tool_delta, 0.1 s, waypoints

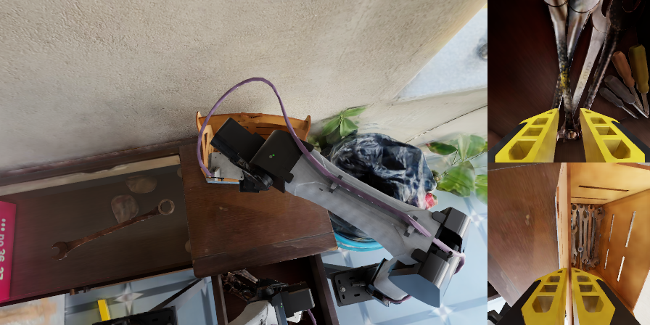R 12 609 183, -13 96 24, 3 -24 97, 5. L 57 842 -125, 3 100 -3, -27 -2 -96, 26. Camera 758, 0 95 31, 100 0 0

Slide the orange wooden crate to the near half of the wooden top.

R500500500500500500495 L506497515503501494499
